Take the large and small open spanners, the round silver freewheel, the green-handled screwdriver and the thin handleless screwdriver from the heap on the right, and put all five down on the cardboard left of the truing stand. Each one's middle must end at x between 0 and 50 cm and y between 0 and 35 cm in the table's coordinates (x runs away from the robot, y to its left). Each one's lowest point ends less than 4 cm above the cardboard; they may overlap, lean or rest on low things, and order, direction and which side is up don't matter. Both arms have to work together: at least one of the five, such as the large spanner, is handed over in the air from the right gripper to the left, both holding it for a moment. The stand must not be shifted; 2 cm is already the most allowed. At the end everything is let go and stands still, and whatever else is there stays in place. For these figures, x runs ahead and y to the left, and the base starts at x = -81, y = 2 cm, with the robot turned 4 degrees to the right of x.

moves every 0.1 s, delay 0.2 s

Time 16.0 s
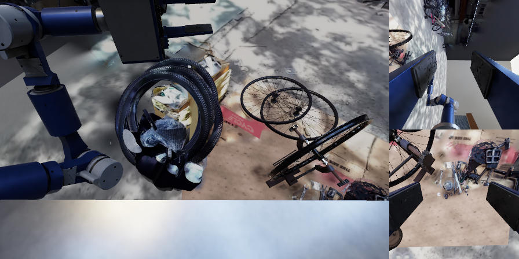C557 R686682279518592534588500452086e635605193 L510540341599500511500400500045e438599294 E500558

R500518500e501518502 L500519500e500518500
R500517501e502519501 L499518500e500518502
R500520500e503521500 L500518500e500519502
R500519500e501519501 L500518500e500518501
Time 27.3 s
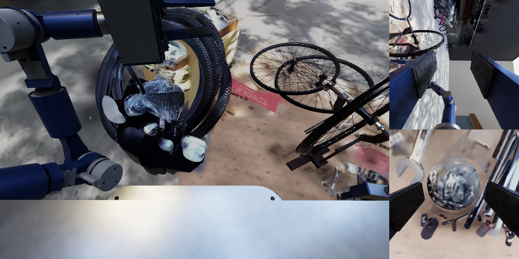C558 R681722294501600508599500486081e646613233 L508545337599500512500400500045e437604288 E500558

R499505500
R500505501
R500506500
R500505500
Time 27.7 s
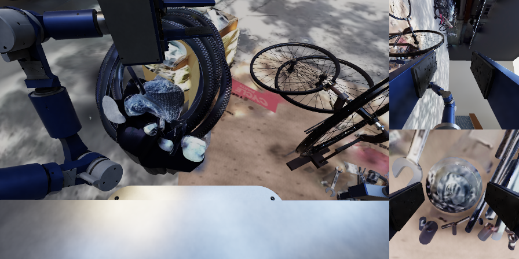C558 R681724295502600509599499486081e645614234 L508545337599500512500400500045e437604288 E500558

R500504500
R500504501
R500503500
R500502500
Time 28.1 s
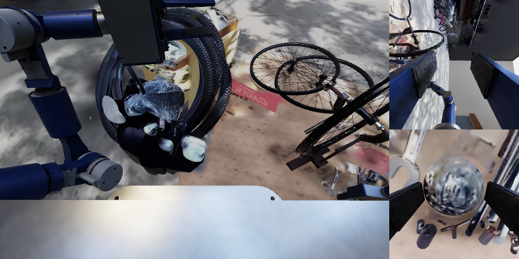C558 R681726294502600509599499486081e644615235 L508545337599500512500400500045e437604288 E500558

R499503500
R500503500
R500502500
R500502501
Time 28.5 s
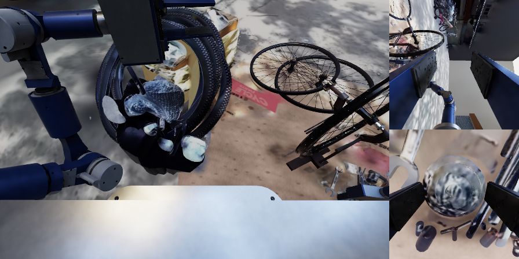C558 R681727294502600509599499486081e644615236 L508545337599500512500400500045e437604288 E500558

R500502501
R500502500
R500502500
R500502500
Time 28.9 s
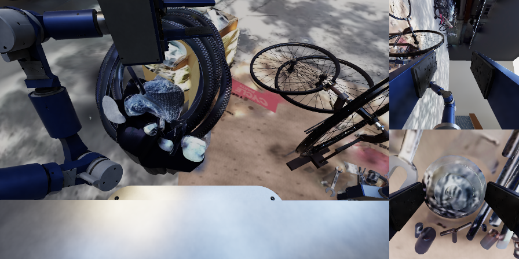C558 R681727295502600509599499486081e644615237 L508545337599500512500400500045e437604288 E500558

R500500500
hold
hold
hold
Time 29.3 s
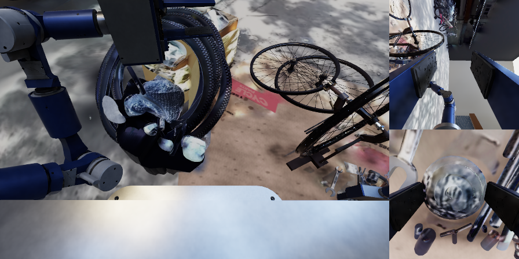C558 R681728295502600509599500486081e644615237 L508545337599500512500400500045e437604288 E500558

hold
R500499500
R500499500500500500460
R500500500500500500460
R500501500500500500460
R500500500500500500460
R500500500500500500460
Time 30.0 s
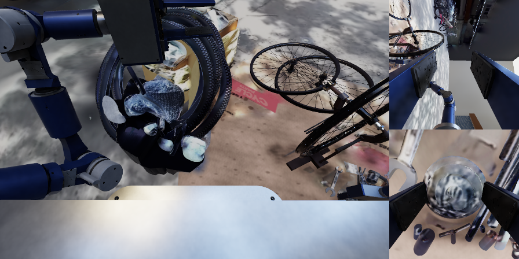C558 R682727295503599510599499486073e644615236 L508545337599500512500400500045e437604288 E500558

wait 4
R500493500
R500486500
R500477500
R501470501
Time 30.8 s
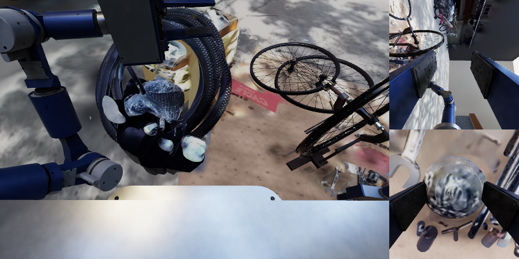C558 R680727294502600509599500486073e644615236 L508545337599500512500400500045e437604288 E500558

R494464500
R486460499
R466471498
R449484497
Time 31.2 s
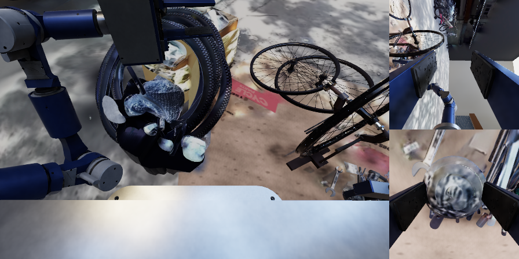C558 R679714295502600509599500485073e648611228 L508545337599500512500400500045e437604288 E500558

R441494496
R440498497
R439498497
R439498497501499500490
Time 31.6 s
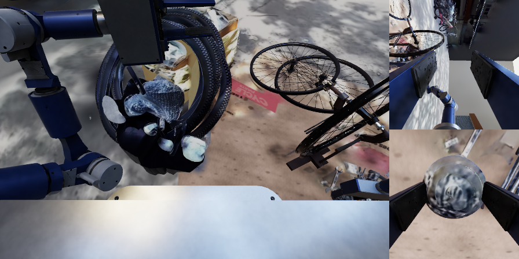C558 R657706293502600508599500486073e646612218 L508545337599500512500400500045e437604288 E500558

R440498498
R439498498
R439497500
R439497502501499500490
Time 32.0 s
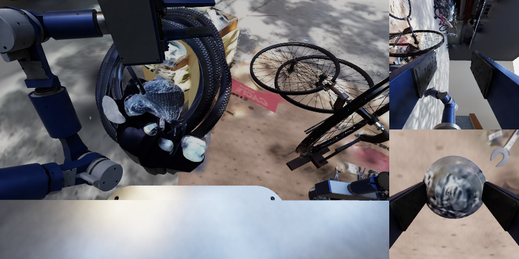C558 R635705292502600509599499486073e640617215 L508545337599500512500400500045e437604288 E500558

R439496507
R439495510502499501490
R440494516
R441494520
